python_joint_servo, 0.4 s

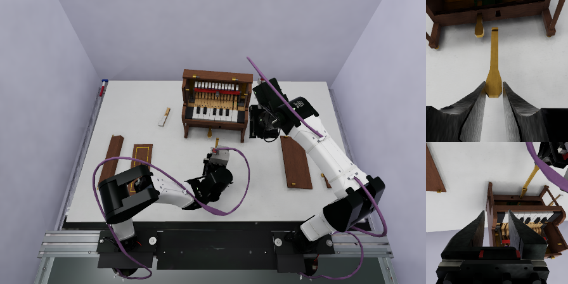R joints 30 88 95 -66 6 26, 299 -131 254, 49 15 -86, -8 99 13, 36. L joints -67 102 43 34 -57 -15, 289 4 98, 97 -10 -23, -13 -99 -11, 18. Camera -159 19 971, 51 -1 -86, 1 -100 1
right.servo_j([0.532, 1.544, 1.650, -1.148, 0.102, 0.458])
right.gripper.move(0.036)
left.servo_j([-1.162, 1.786, 0.750, 0.592, -0.998, -0.258])
left.gripper.move(0.018)

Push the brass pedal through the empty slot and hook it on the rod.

right.servo_j([0.386, 1.249, 1.332, -0.895, 0.107, 0.221])
left.servo_j([-1.084, 1.842, 0.591, 1.028, -0.782, -0.145])
left.gripper.move(0.000)
